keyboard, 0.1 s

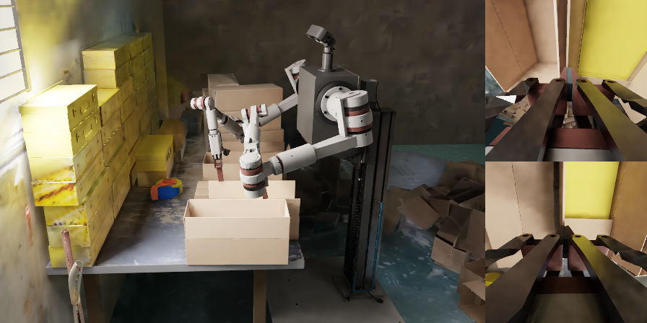R -92 721 1779, 13 98 -12, 1 -12 -99, 0. L 85 722 1605, 24 96 -14, 0 14 99, 0. Camera 922, 0 34 94, 100 0 0

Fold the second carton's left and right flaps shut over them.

R> r1 s8 L> w9 j1
